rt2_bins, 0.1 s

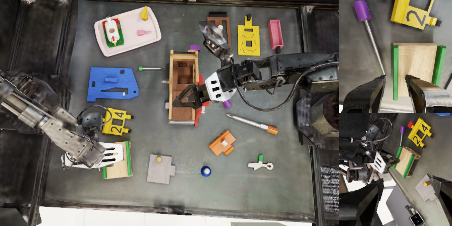R -33 3 249, -11 79 -61, 42 -52 -75, 62. L -177 230 54, -1 0 -100, 17 -99 0, 33. Camera -225 26 863, 25 2 -97, 5 -100 0

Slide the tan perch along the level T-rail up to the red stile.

0 128 128 128 128 128 128 1 128 128 128 128 128 128 121
